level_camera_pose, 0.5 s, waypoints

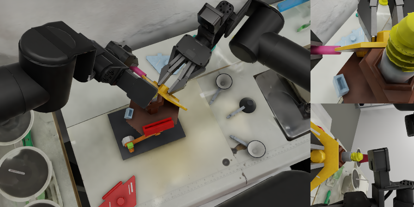R 29 598 266, -63 19 -75, -77 -4 64, 22. L -64 626 332, 27 87 41, -57 48 -66, 14. Camera 799, 0 94 35, 100 0 0
R507650317437519425423496564022 L484657333527587541443548434014

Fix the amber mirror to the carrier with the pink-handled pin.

R507650316437519425423497564000 L486657331527588540442548434000
